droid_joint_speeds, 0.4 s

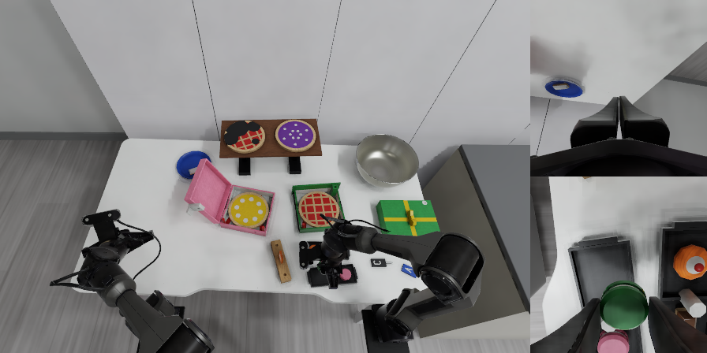R joints 46 90 -36 1 39 -41, 148 -145 67, 2 5 -100, 100 -5 2, 33. L joints 51 46 -25 -35 44 52, 194 400 201, 62 18 -77, -28 96 0, 0. Camera -131 37 982, 54 -1 -84, -1 -100 0

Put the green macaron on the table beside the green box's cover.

[-0.64, 0.01, -0.01, -0.05, 0.07, -0.14, 0.71, 0.00, 0.00, 0.00, 0.00, 0.00, 0.00, 1.00]
